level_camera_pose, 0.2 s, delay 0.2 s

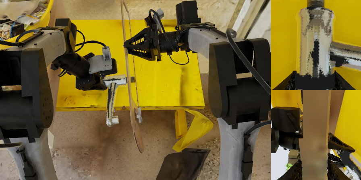R -25 580 466, -99 17 -1, 16 98 12, 33. L -112 685 411, 51 86 5, 11 -1 -99, 42. Camera 709, -1 87 49, 100 1 0
R494645366401517499516598512033 L472671353551586505511499401042

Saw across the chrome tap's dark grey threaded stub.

R497637363403522496522597505000 L472672352549587504511499401000
